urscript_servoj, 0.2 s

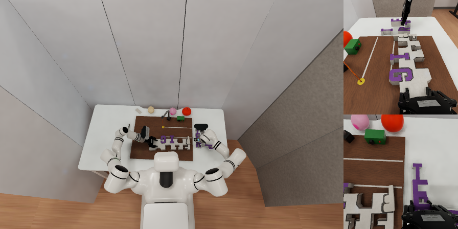R joints 35 87 -126 -92 43 74 47, 374 -235 77, 27 1 -96, 3 -100 0, 36. L joints -33 -104 97 44 -83 -72 99, 346 106 57, 3 -66 -75, -100 -4 -1, 44. Camera -140 -18 1452, 48 0 -88, 3 -100 1
servoj([0.6031, 1.5142, -2.1968, -1.6124, 0.7448, 1.2838, 0.8224]) # right
rq_move(107) # right
servoj([-0.5807, -1.8138, 1.6929, 0.7626, -1.4438, -1.2592, 1.7224]) # left
rq_move(73) # left

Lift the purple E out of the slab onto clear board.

servoj([0.6299, 1.4759, -2.1601, -1.4811, 0.8200, 1.2260, 0.7121]) # right
rq_move(153) # right
servoj([-0.5759, -1.8130, 1.7041, 0.7633, -1.4276, -1.2505, 1.7137]) # left
rq_move(74) # left
